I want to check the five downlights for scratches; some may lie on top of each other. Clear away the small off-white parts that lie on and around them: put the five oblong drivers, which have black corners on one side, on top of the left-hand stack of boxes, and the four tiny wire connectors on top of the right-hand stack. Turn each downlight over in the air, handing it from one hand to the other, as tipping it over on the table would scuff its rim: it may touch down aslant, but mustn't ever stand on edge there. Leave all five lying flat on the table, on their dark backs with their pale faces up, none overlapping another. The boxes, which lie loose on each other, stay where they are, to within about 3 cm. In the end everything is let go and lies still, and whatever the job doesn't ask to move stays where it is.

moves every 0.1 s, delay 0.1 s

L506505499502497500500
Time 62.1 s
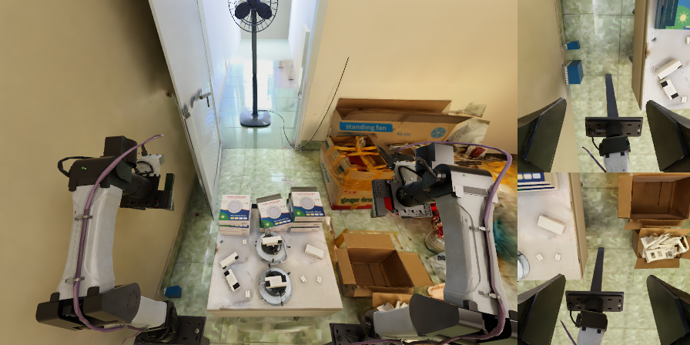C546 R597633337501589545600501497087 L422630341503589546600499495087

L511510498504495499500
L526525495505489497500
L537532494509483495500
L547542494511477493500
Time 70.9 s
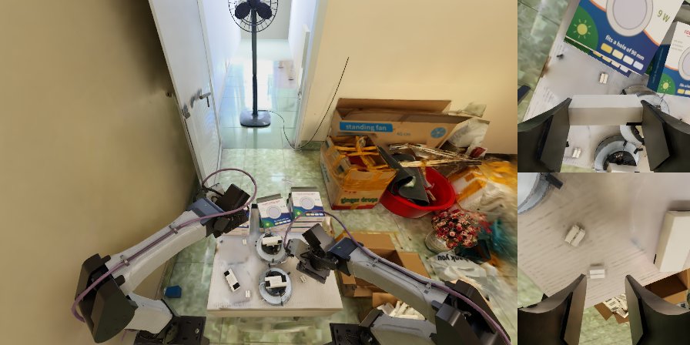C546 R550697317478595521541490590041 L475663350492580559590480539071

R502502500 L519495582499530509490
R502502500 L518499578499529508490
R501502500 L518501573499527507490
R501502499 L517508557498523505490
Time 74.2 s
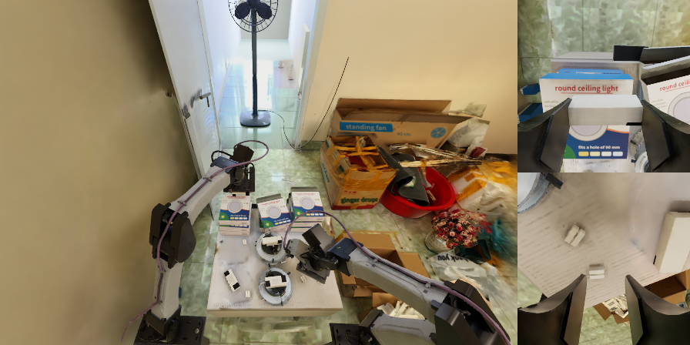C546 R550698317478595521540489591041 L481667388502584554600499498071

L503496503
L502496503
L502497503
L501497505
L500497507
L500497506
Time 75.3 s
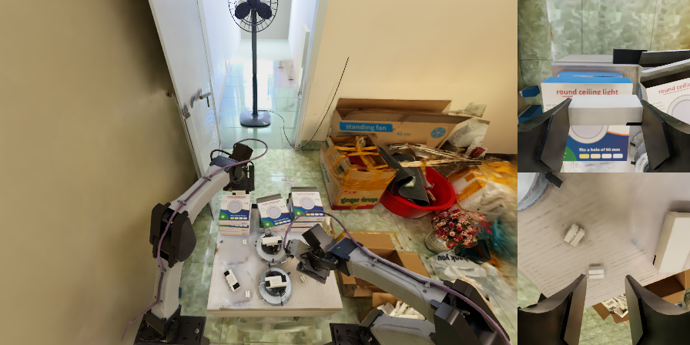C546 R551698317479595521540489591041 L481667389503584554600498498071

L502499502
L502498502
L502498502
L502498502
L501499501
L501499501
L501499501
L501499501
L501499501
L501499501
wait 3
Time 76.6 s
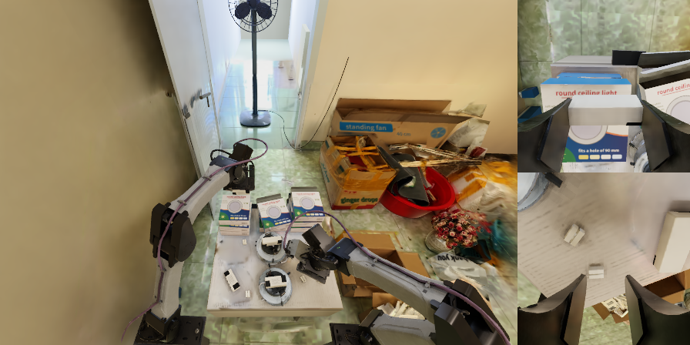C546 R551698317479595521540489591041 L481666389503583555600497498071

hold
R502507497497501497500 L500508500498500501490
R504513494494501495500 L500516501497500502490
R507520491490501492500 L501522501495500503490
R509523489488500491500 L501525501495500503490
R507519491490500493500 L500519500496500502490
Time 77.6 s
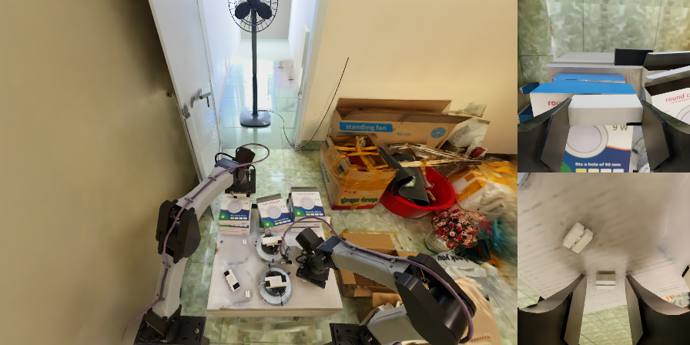C546 R554708312491599506539498592041 L481674390501586551600500498071

R504507495496500497500 L499503498499500501516
R504507495496500497500 L499484497503500499513
R504506495496500497500 L498465496507499497500
R503506495496500497467 L497447493510500495500
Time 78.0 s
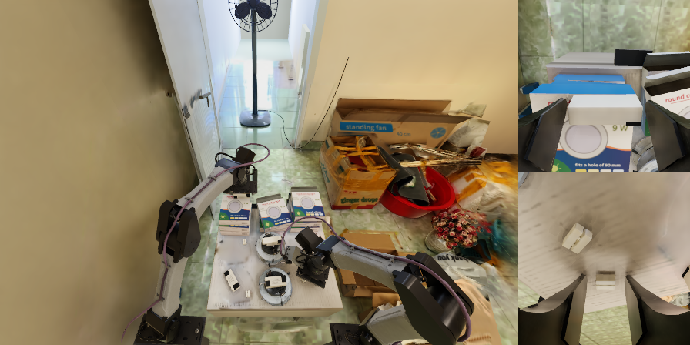C546 R554708313491600505539499592040 L482674390501586551600500498086

R504506495496500497467 L495429491514500493500
R500494499501500501481 L499437471516507492500
R496482503506500505494 L503456453515515494500
R492464509514500511494 L504486431512523497500
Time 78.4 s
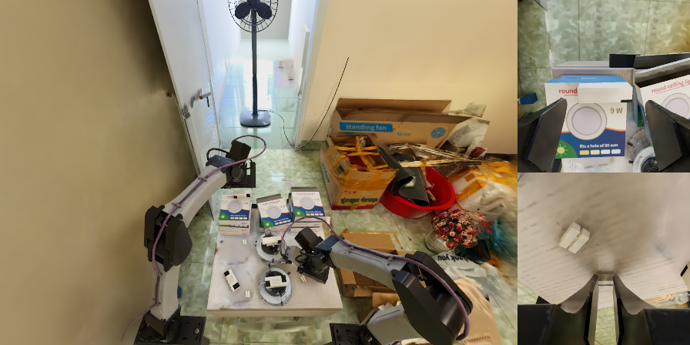C546 R555708313493600506539498592015 L480660386506580560600495495086

R488448515521500516494 L510500425511529498500
R491434524520501515490 L512508421511533498500
R497430529514503511490 L510506422512534498500
R501433539503503504490 L509508423513534497500
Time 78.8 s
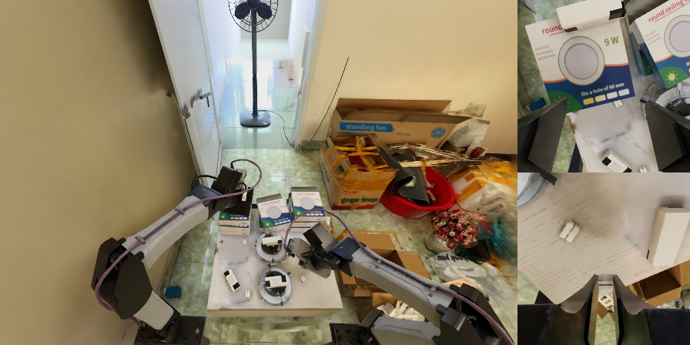C546 R552691320479594526542485590015 L479665356525576560594497465086

R502437546496502500490 L509511423513535497500
R504446550491501497490 L508528426511535498500
R507455550488500496490 L508541428509535500500
R510465553489500496490 L505546435508532500500
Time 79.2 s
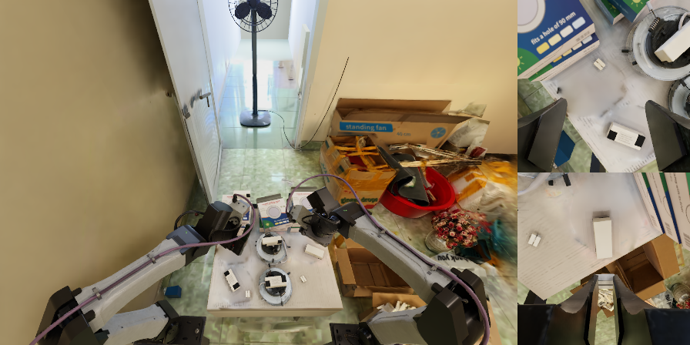C546 R552672342482594527548484586015 L480674331545571554576501435086

R511473558490500496490 L504542441508530499500
R511485556490500496490 L502537461503521501500
R511493552490500496490 L502536476498514505500
R507505538490499496490 L502527489496507506500
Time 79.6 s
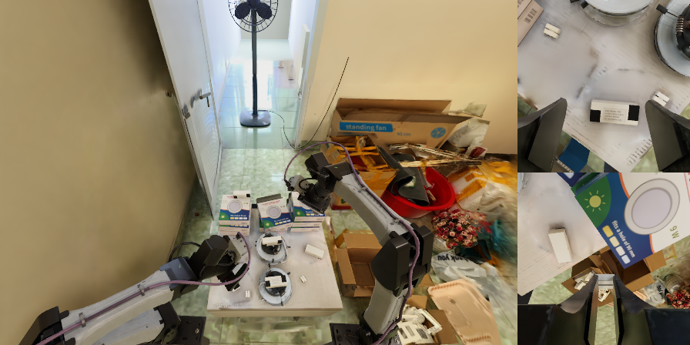C546 R553666363486596524550486586015 L480687316554572543559505419086

R504513527490499496490 L500521492496504504500
R503515509490498497490 L499512493498503501500
R503513500492498498490 L500506494
R504505493494499499490 L499506494
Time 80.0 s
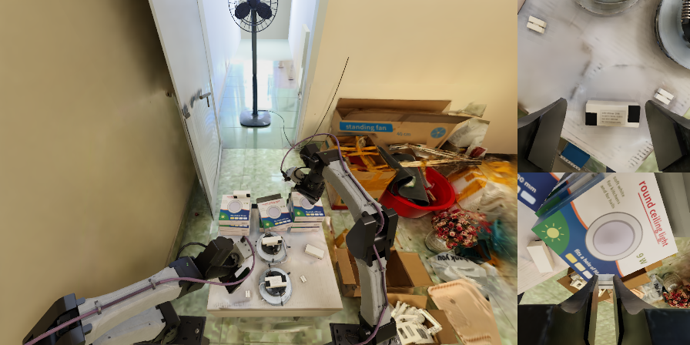C546 R553671374490598516549491586015 L480692316552576539556505417086

R503499495497499499490 L498507493
R503499497 L497507493
R502498498 L497507493
R502498498 L497508493
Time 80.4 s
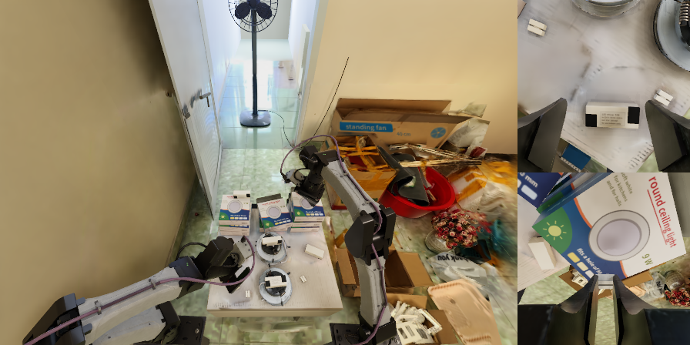C546 R554672373491599514549493587015 L481692316553575539555505417086

R502498498 L497507493
R501498499 L497507493
R502498499 L497508493
R502498499 L497508493
R501498499 L497507493
R501498499 L497508493
R502498499 L497507493
R502498499 L497508493
R501498499 L497507493
R501498499 L497507493
R501498499 L497507493
R502498499 L497507493
R501498499 L497507493
R501498499 L497506494
R501498499 L499503496
R501498499 L500500497
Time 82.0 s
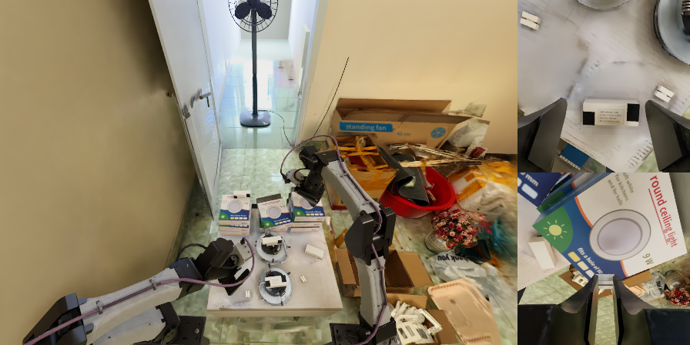C546 R554672373491599513549493587015 L480694315552577538555504416086

R501498499 L501498499
R501498499 L501498499
R502498499 L501498499
R501498499 L501498499
L501498499
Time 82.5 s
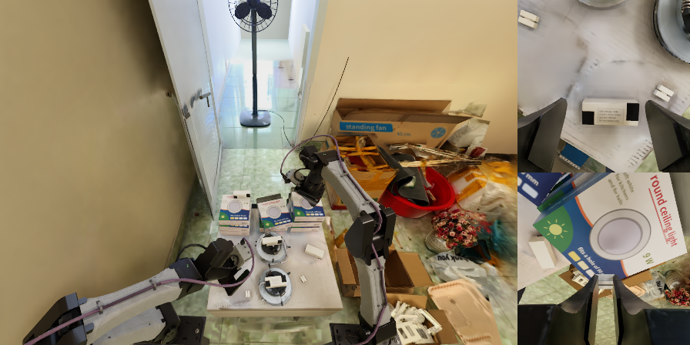C546 R554672373491599513549493587015 L480694314552577537555504416086

L501498499
L501498499
hold
hold
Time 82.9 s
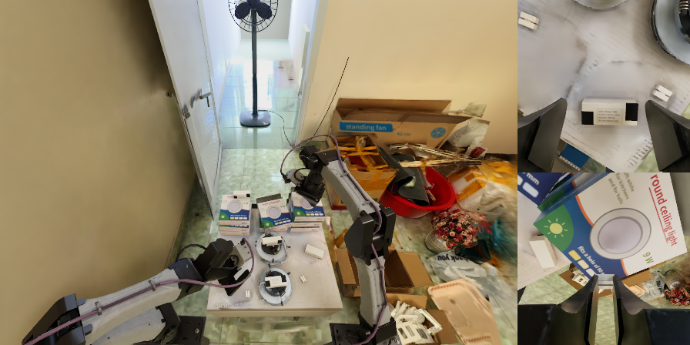C546 R554672373491599513548493587015 L480694314553576538554504416086

hold
hold
hold
hold
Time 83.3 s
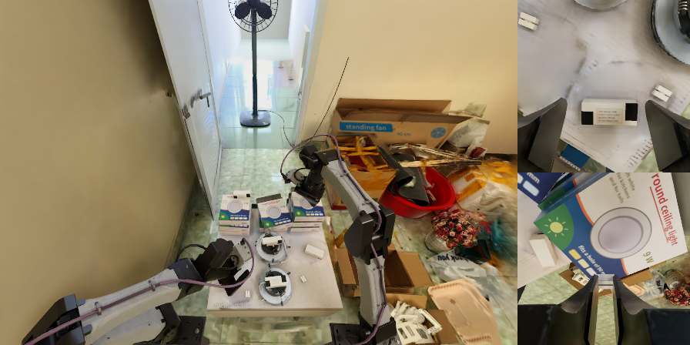C546 R554672373491599512548493587015 L480694314553576537554504416086

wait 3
R502508501498501500490 L499504499499500502500
R504515500496501499490 L498508498498500503500
R505521500495501499490 L495516495495500506500
R504522500494500499490 L492524494493500509500
R502519499495500499490 L491529492491500511500
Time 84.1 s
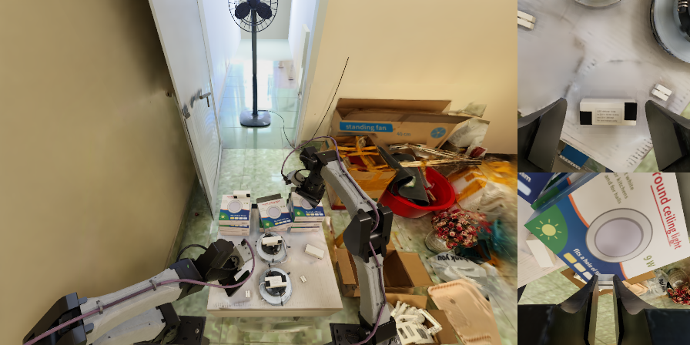C546 R556675373492599509549496587015 L480695313551578536554503416086

R500517499496500499490 L490529491491500511500
R499510498 L492523493493499509500
R499506498 L493518495495499507500
R499505498499500500521 L495511497497499504500
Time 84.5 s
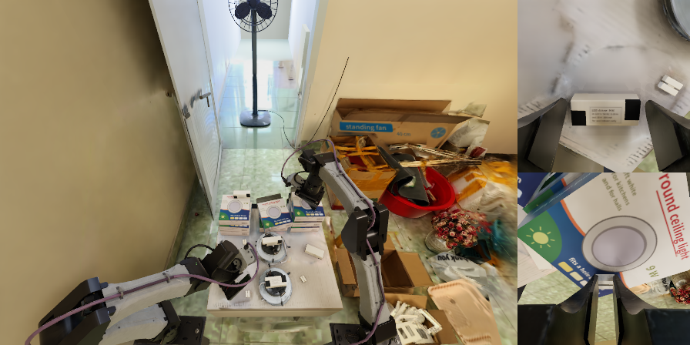C546 R556679373493600506549498587015 L478703311544585529553501415086

R499505498499500500521 L496508499498499503500
R499505498499499500517 L497505499498499502500
R499505498 L497505500
R499505498 L497505499498499502500
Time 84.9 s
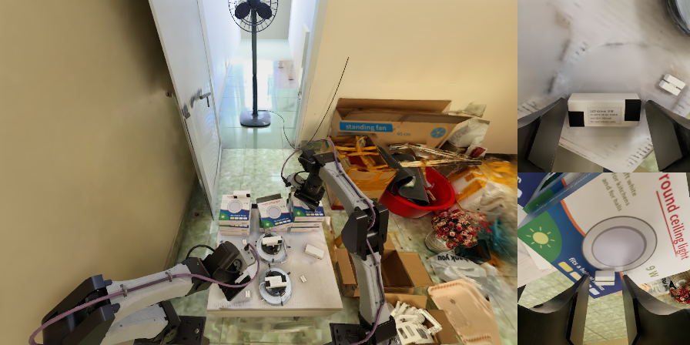C546 R556679373493600506549498587035 L477704311543586528553501415086

R499505498 L497505499498499502500
R499505498 L497505499498499502500
R499488498503500501500 L497505499498499502470
R499471499508500503500 L497505499498499503470
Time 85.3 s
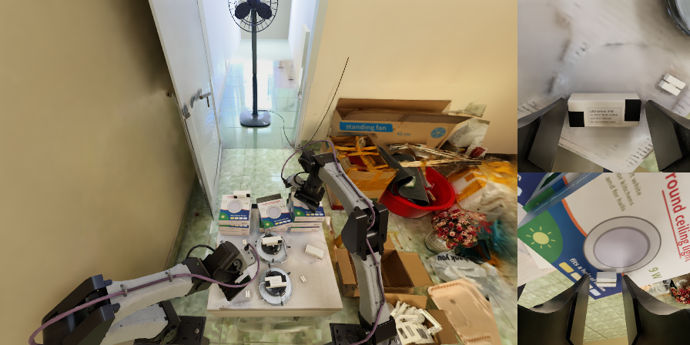C546 R556679373494600505549499587035 L477704311543586528553501415080

R499456498513500504500 L501492503502499498482
R499442496517501506500 L505479506506499493486
R491446486520505510500 L509461509512499486486
R483458478521508515500 L512447512516499481486
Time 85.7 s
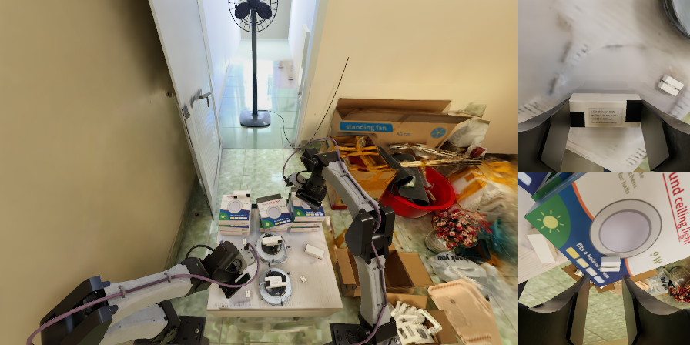C546 R557673371492599510549495587035 L478701311546583530553502415071

R475478466519512518500 L507435519513491484490
R467489465519514521500 L501430525508483489490
R461496462520516524500 L496433538499473497490
R460496460521519527500 L492435550495466501490
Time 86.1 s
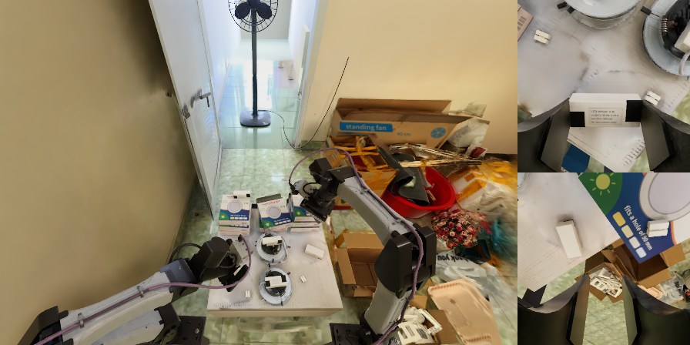C546 R556672353484597519557493582035 L482682316557569543558503418071

R462496458523522529500 L488452563492462502490
R462495459525525530500 L485468569490462503490
R458503463524526532500 L483481573491463502490
R455510468523527533500 L487479577493464501490
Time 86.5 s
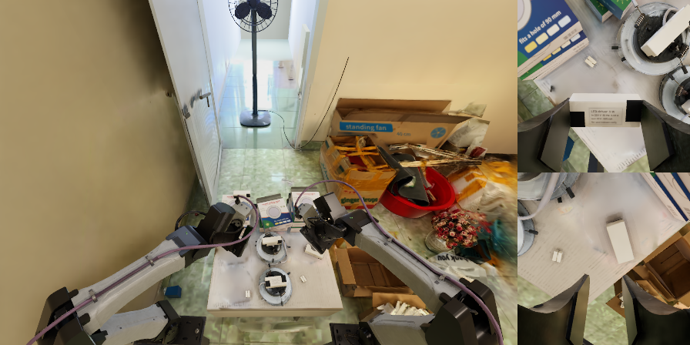C546 R549679330471590534571496570035 L482667337540573555582498442071

R458515480520527531500 L490478579495465500490
R461515488517526529500 L491477579496465499490
R471512503512522519500 L492480572496467499490
R480513511506518511500 L492483563495470499490
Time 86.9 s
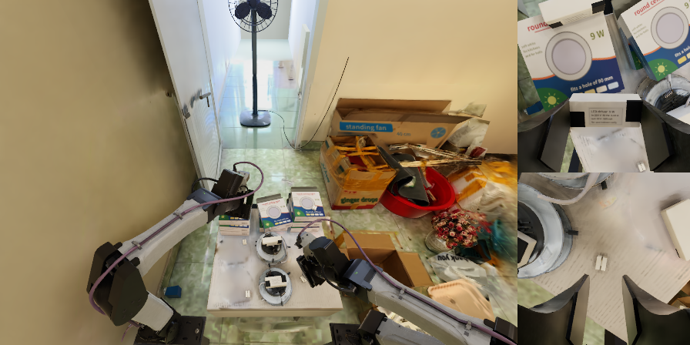C546 R541693314464581547581503558035 L482662363523576561596494472071

R485502518505514508500 L493496547494477501490
R488498516505510507500 L493509534493482503490
R489491514506507508500 L491516517493487505490
R489488513507505508500 L490516508494491505490
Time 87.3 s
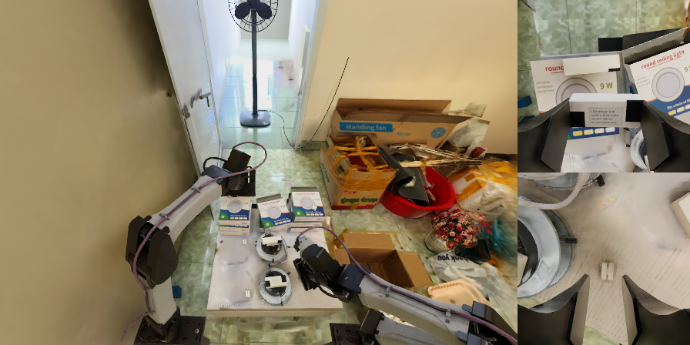C546 R540699315469581550587503549035 L484661379513579560599492491071

R490489511506504507500 L489507503497493505490
R491489510506504506500 L490498504499494503490
R491490510505503506500 L490496505501495503490
R491490510505503506500 L491496506501495503490
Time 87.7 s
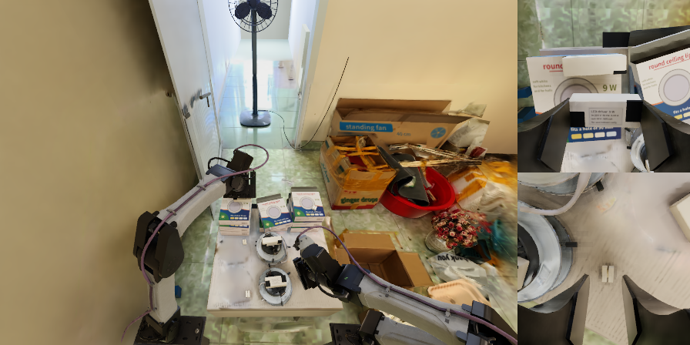C546 R539698315469580551587504548035 L484665379509582557600493494071

R490490509505503506500 L491497506501496503490
R490488509506503507500 L491497506501496503490
R490488510506503507500 L492497505501496503490
R490488510506503507500 L492497505501496503490
R490488510506503507500 L491497505501496503490
R490488510506503507500 L491497506501496503490
R490488510506503507500 L491497506501496503490
